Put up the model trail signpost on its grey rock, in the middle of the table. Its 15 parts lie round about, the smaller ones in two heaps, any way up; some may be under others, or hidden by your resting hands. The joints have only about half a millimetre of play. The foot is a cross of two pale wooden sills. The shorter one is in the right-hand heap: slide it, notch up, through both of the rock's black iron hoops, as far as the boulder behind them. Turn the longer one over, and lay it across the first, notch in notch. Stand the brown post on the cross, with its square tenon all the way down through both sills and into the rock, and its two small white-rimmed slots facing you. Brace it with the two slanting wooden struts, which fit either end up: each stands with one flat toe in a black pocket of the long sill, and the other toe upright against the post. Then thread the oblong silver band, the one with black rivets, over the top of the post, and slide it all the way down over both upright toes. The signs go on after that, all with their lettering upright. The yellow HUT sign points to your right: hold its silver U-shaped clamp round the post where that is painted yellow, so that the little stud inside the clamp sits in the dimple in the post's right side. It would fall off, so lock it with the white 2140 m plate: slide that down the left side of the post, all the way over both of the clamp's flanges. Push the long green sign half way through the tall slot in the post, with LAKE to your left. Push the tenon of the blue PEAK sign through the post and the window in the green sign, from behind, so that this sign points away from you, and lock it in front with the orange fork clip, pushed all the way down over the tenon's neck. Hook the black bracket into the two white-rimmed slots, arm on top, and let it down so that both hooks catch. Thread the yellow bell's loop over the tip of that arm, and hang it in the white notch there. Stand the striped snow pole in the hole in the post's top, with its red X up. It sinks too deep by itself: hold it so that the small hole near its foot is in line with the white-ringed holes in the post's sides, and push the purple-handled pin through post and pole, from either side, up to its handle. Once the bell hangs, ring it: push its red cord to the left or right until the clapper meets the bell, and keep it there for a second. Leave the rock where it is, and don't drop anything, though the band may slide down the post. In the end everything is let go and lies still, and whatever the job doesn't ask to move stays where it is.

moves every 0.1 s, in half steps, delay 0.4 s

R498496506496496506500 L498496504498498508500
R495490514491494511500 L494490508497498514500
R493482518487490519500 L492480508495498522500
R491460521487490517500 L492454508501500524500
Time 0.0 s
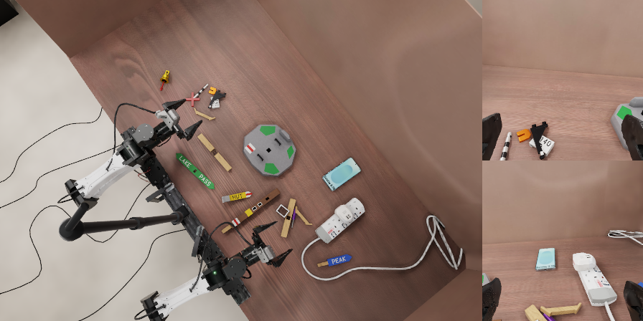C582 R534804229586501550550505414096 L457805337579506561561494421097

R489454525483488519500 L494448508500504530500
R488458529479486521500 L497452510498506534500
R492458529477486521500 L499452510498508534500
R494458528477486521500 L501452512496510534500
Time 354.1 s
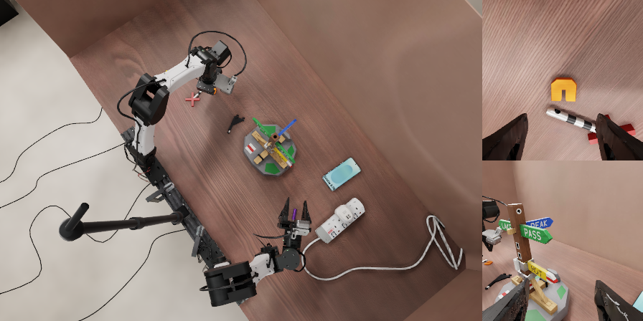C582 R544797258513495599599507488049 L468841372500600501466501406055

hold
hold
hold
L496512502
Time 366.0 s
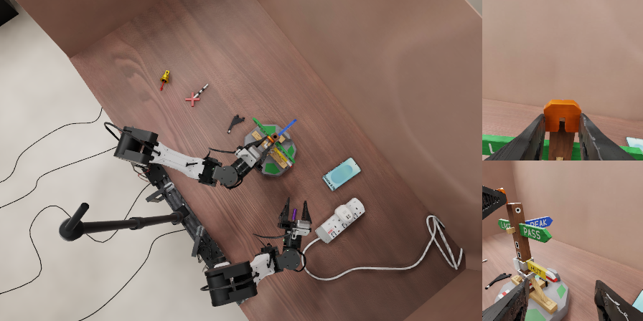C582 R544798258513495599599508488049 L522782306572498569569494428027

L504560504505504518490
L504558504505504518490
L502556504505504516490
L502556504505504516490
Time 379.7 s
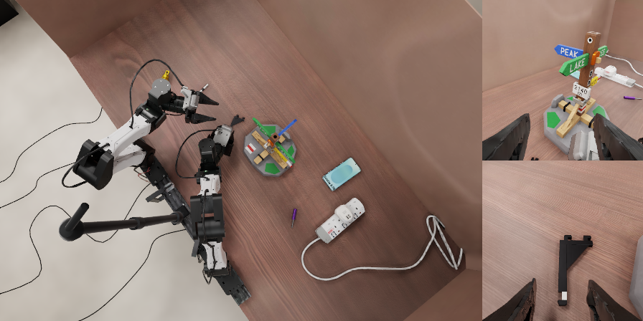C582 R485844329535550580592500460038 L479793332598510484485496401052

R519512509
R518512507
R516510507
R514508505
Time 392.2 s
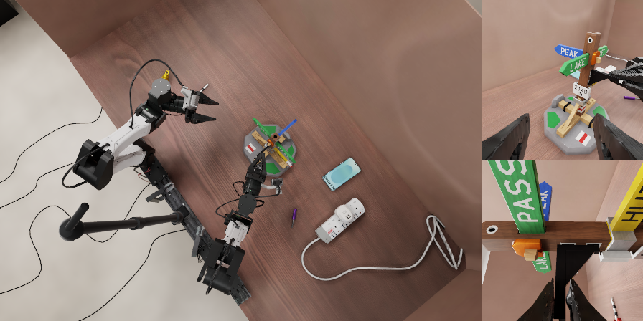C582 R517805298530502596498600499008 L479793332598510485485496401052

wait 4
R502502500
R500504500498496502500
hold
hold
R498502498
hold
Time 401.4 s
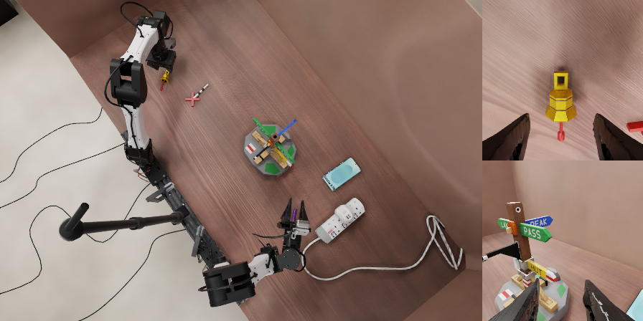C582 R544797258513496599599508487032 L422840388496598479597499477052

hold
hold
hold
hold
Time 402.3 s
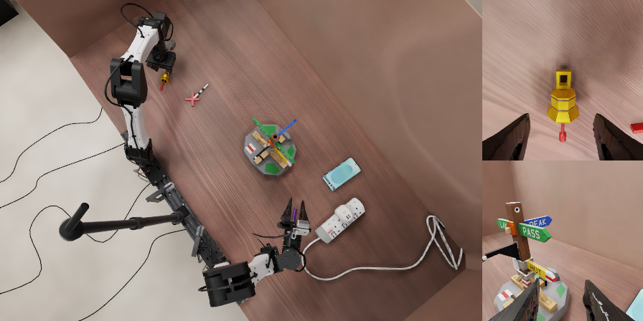C582 R544798258514496599599508487032 L421841387495597478597500477052

L502514498
L502514496
L500514496
L502512496
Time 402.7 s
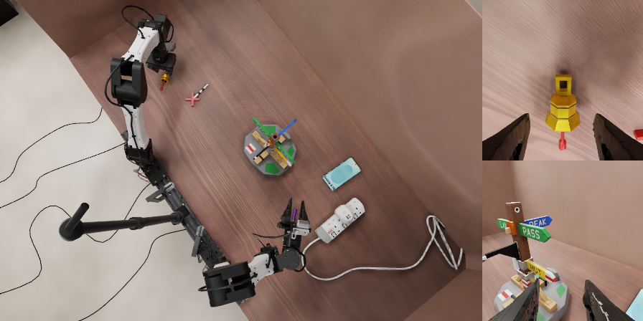C582 R544798258514496599599508487032 L421843387495598479597500477052

L502510498
L500508498
L502508498
L500508498
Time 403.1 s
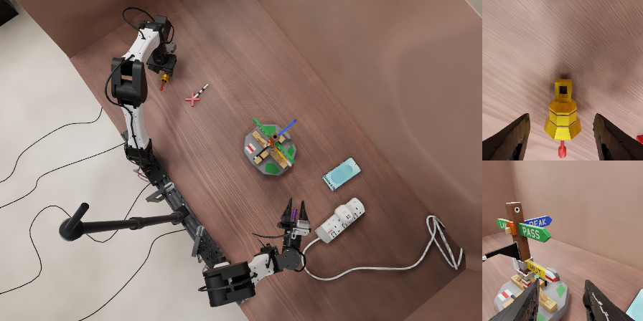C582 R544798258514496599599508487032 L421845386495598479597500477052

L500508498
L500510498
L500512496
L500514496
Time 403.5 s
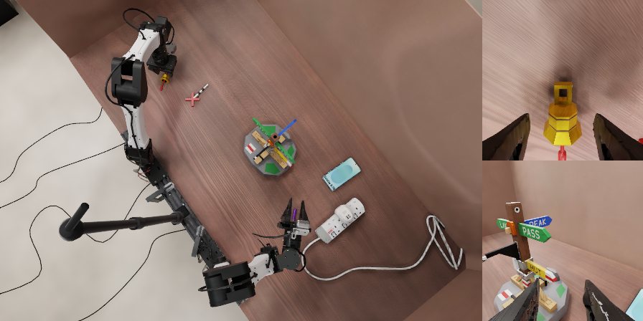C582 R544798258514496599599508487032 L421847386495598479597500477052

L500514496
L500514498
L500512498
L500512496
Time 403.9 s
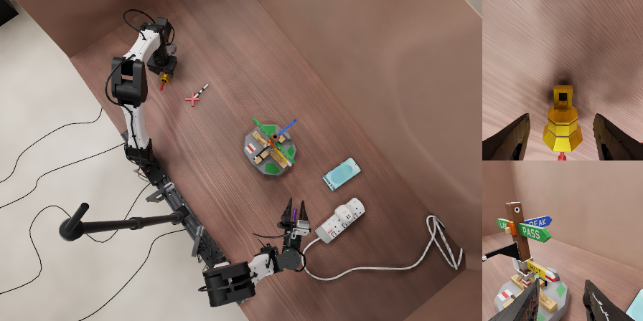C582 R544798258514496599599508487032 L421848386495598479597500477052

L500512496
L500510498
L500506498
hold
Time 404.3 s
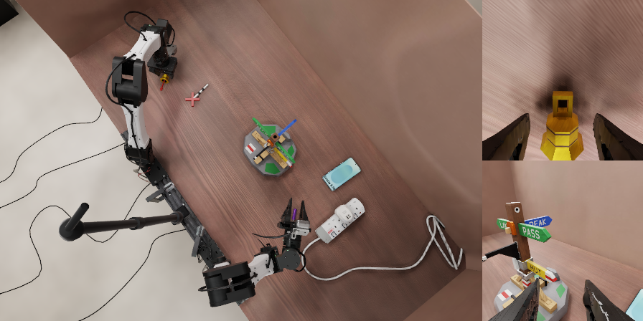C582 R544798258514496599599508487032 L421850386495598479597500477052

hold
hold
L500502500500498500461
L500502500500498500461
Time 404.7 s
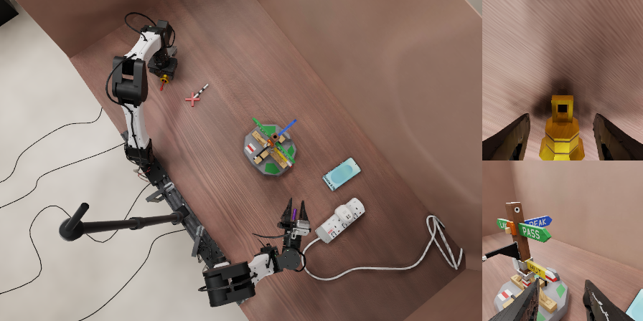C582 R544798258514496599599508487032 L421851385495598479597500477052

L500502500500498500481
L500500500500500500489
L500500500500500500489
L500500500500500500489
hold
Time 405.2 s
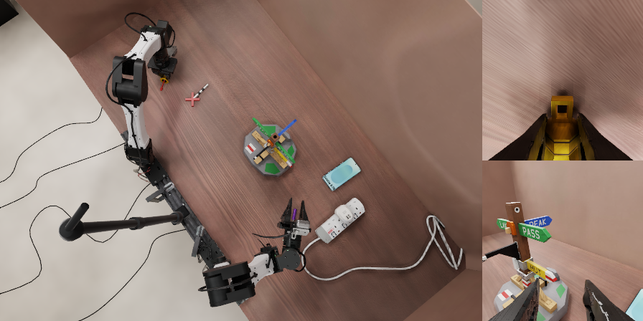C582 R544798258514496599599508487032 L421851385495598479597500477024

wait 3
L509474514508502498490
L518448527516504497490
L523436525516506497490
L526422527516506497490
L544414532524510495490
L562410543534516492490
L582426541540520492490
L594444539541524490490
L569456524530516492490
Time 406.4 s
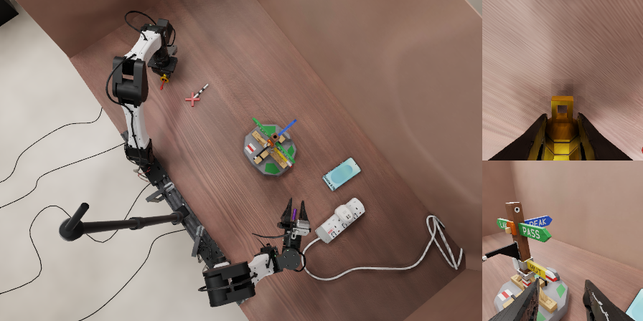C582 R544798258514496599599508487032 L422849386495598479597500477024

L563458513528516494490
L567456522534516494490
L563452521534514494490
L567450514538516498490
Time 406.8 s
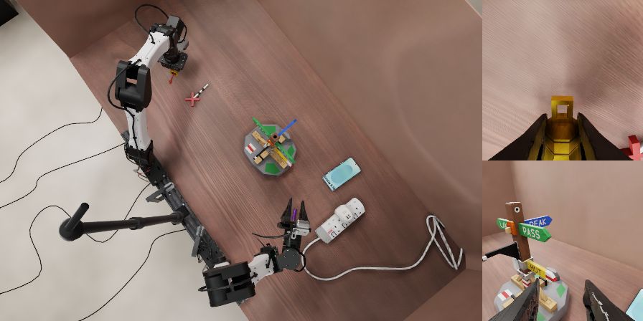C582 R544798258514496599599508487032 L434844391497600495594501467024

L565452510542516502490
L570450506548516505490
L572448500550516505490
L566442494552514503490
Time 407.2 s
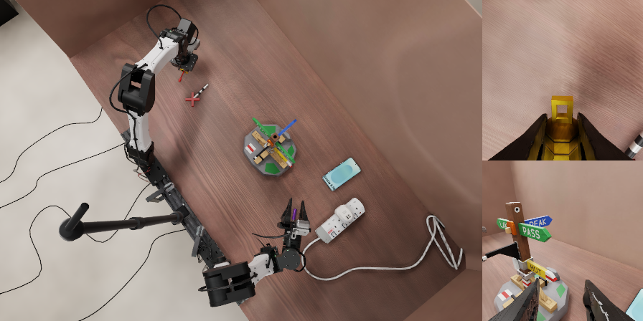C582 R544798258514496599599508487032 L444843394500600508591504459024

L562438491552510503490
L559432485552508499490
L561430481554506497490
L556426471554506493490
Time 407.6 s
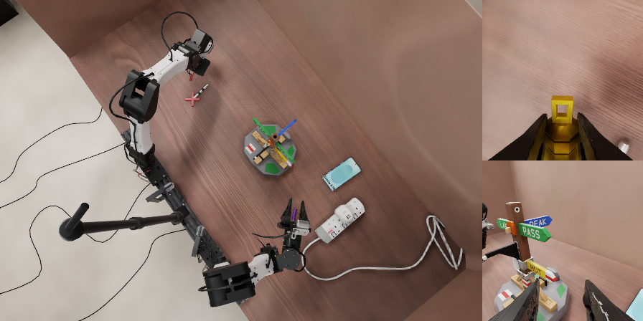C582 R544798258514496599599508487032 L456842394501595531586515452024

L554422465554504491490
L548418457551502487490
L545414453551500483490
L535412446549498479490
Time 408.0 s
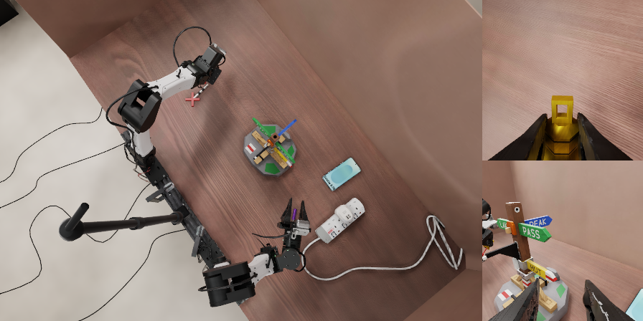C582 R544798258514496599599508487032 L468838391506584554583526450024

L529414442547496475490
L512428459535494482490
L506430458533494480490
L505426448535494474490
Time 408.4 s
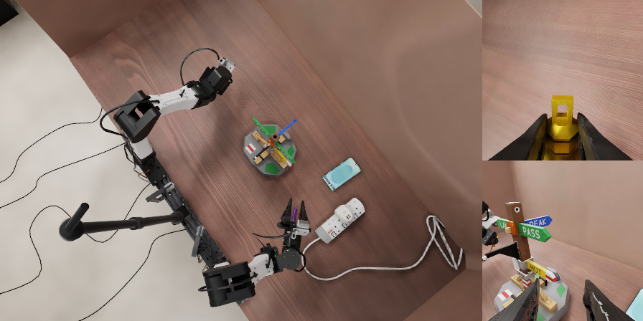C582 R544798258514496599599508487032 L478831383516567573583532453024

L503432454529496476490
L497432448527496474490
L491432442528494468490
L493440446523496475490
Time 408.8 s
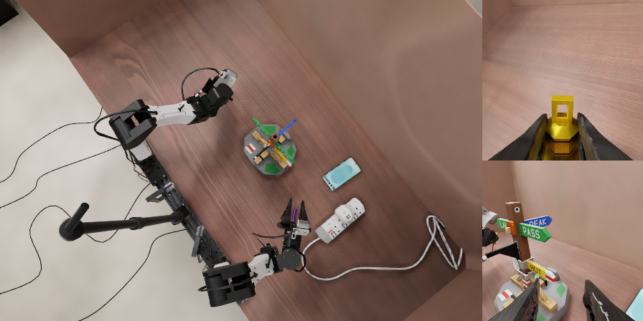C582 R544798258514496599599508487032 L482824375523550583585531458024

L495452442519498477490
L500458434519502477490
L504464426519504477490
L510486431515508489490
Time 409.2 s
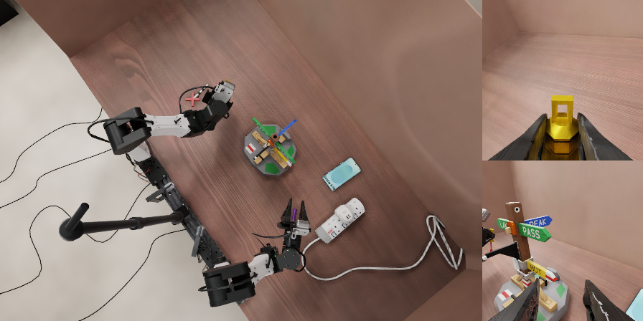C582 R544798258514496599599508487032 L484818366530535589589524461024

L517506437512508499490
L525528437511512509490
L519528449509510514490
L517522445511512513490
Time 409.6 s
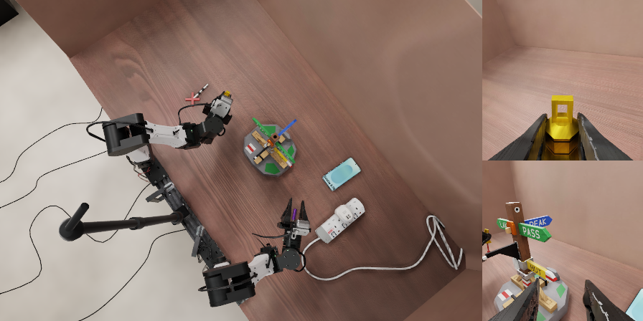C582 R544798258514496599599508487032 L486815355537523590589517458024

L521514437513516509490
L526520424513520509490
L517516443511514511490
L511516441511514511490
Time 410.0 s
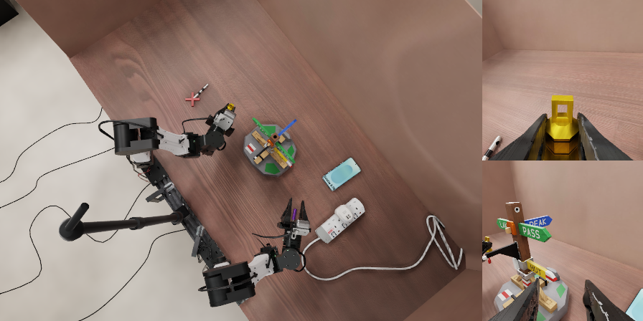C582 R544798258514496599599508487032 L490820345544520588586520453024

L508514433512516507490
L512520419515520509490
L505516444513514509490
L501512442513512509490
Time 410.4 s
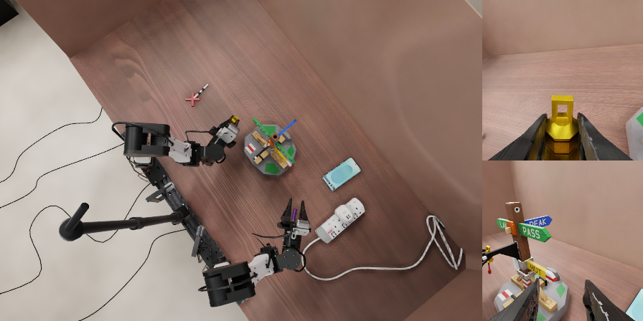C582 R544798258514496599599508487032 L493824335552518583580525445024

L500508434512514505490
L501512416514520505490
L499508442512514505490
L509488447508508498490
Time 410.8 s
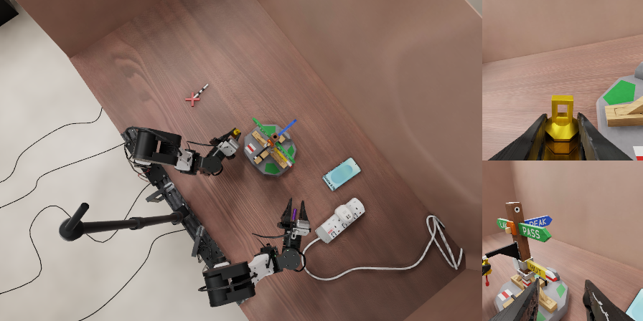C582 R544798258514496599599508487032 L495828324560516578573530438024

L523466445501506486490
L536450430497508476490
L537452440497506476490
L533432438490504468490
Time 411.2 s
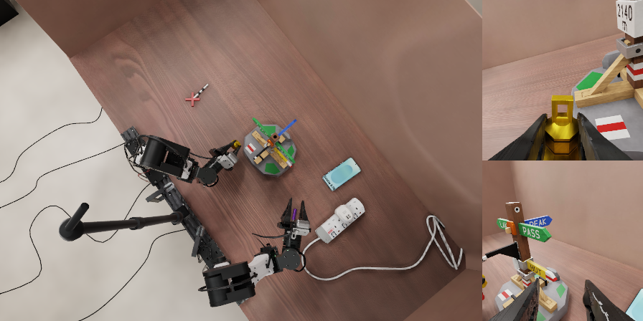C582 R544798258514496599599508487032 L496830313568513572566533432024

L530414434486502463490
L534406432482504461490
L533410438482502463490
L528430464486500473490
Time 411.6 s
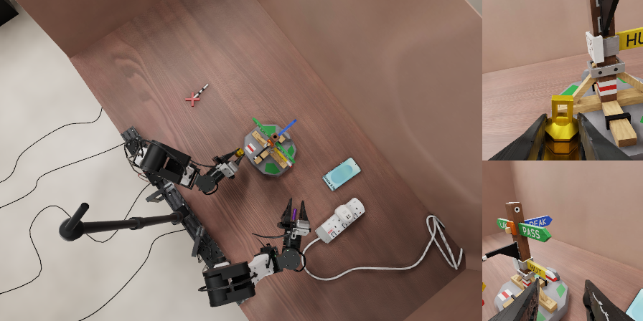C582 R544798258514496599599508487032 L500826304572507569565525429024

L525448481489500481490
L522462493493500486490
L522466497493500488490
L520468495495502488490
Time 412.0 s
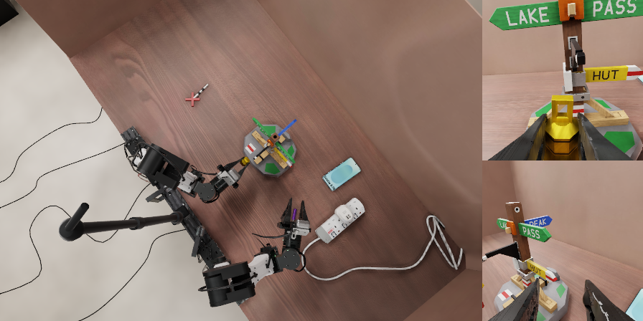C582 R544798258514496599599508487032 L504817294575500567566510426024

L516472493495502490490
L514474493496502492490
L514476491496502492490
L514474491496502492490
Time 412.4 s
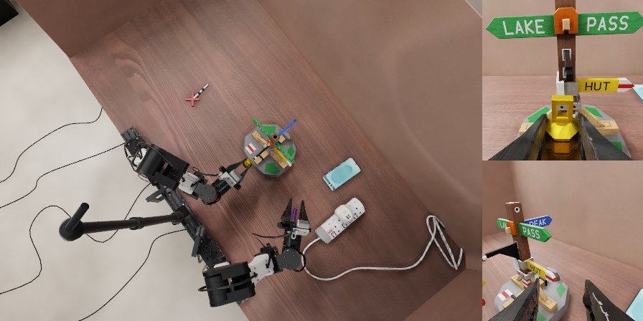C582 R544798258514496599599508487032 L506815293574499567567506426024

L514472491496502492490
L510476493498502494490
L506480496498502494490
L504482496
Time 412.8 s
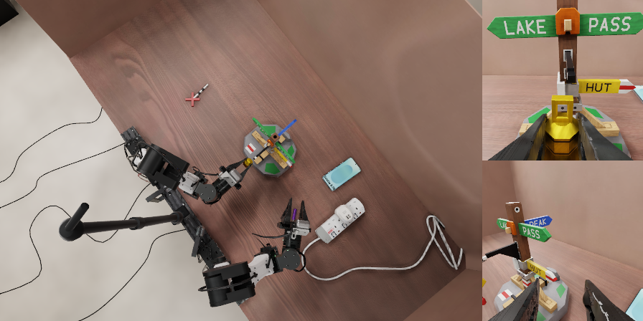C582 R544798258514496599599508487032 L506815294574499567567505426024

L504488496
L502492498
hold
hold
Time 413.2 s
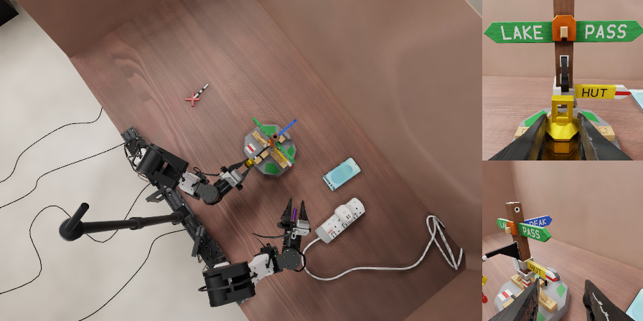C582 R544798258514496599599508487032 L508813293574498567567503426024

hold
hold
L500500502
L502498504
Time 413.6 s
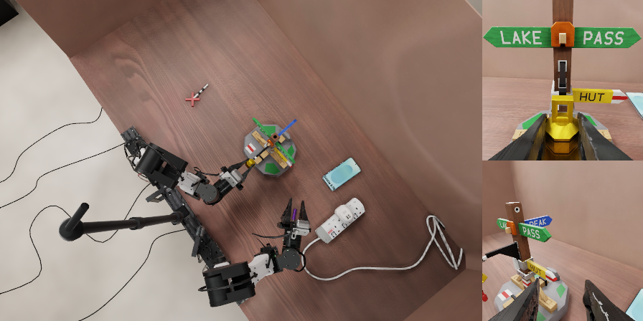C582 R544798258514496599599508487032 L508812293575497567567501425024

L504498506
L508498508
L508500508
L508500508
L506502506
L506502506
L504502504
L502502502
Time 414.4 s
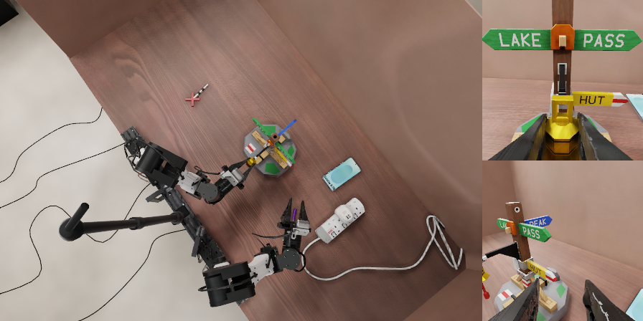C582 R544798258514496599599508487032 L509811294575497566567501425024

L502504502
hold
hold
hold
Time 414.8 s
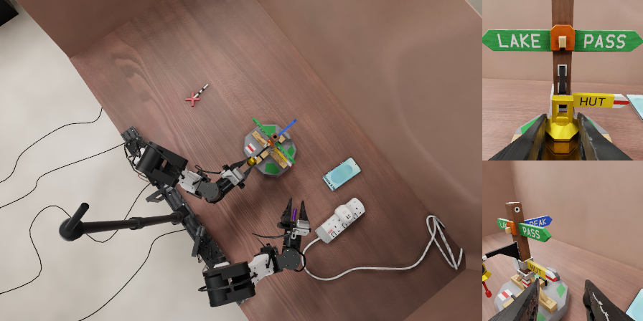C582 R544798258514496599599508487032 L510811294575497566566501425024

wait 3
L502504502
L502504504
L502504502
L502504500
L502504500
L502504500
L502504500
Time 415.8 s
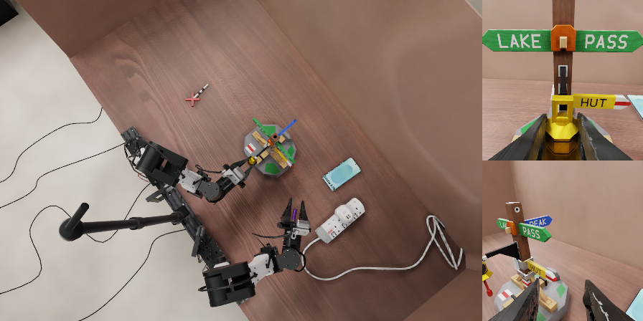C582 R544798258514496599599508487032 L510811295574497567567501426024

L502504500
L502504500
L500504500
L500504500
L500504500
L500504500
L500504500
L500504500
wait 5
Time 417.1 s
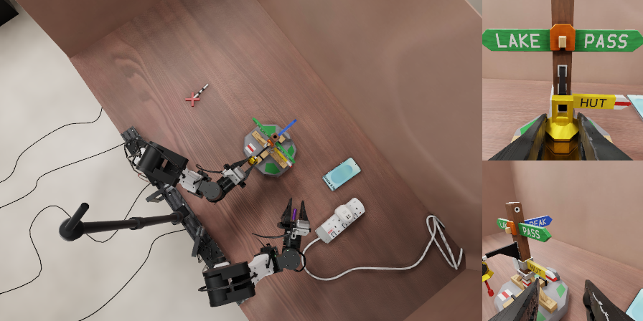C582 R544798258514496599599508487032 L510811295575497567567502425024

L500502502
hold
L502500502
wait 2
L502500502
hold
L502500502
L504500502
L504500502
L504500502
L504500502
L504500502
hold
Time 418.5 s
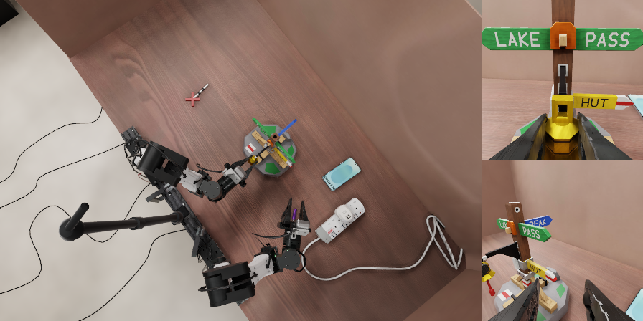C582 R544798258514496599599508487032 L511811295575497567567502425024

hold
hold
hold
L502500502
